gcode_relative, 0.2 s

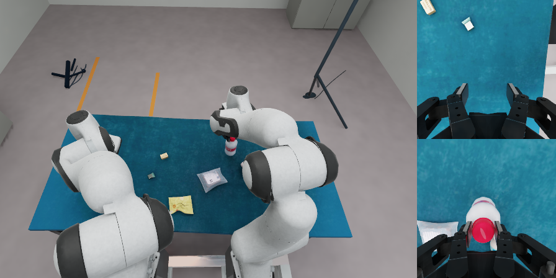R 506 -183 191, 0 -3 -100, 32 -95 3, 32. L 329 370 241, -1 0 -100, -100 5 1, 55. Camera -146 -26 1154, 56 -3 -83, -2 -100 3

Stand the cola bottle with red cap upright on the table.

T1 G91 G1 X4.0 Y-8.2 Z-15.3 A0.0 B0.0 C0.0 S0.0
T2 G91 G1 X0.0 Y0.0 Z0.0 A0.0 B0.0 C0.0 S55.0
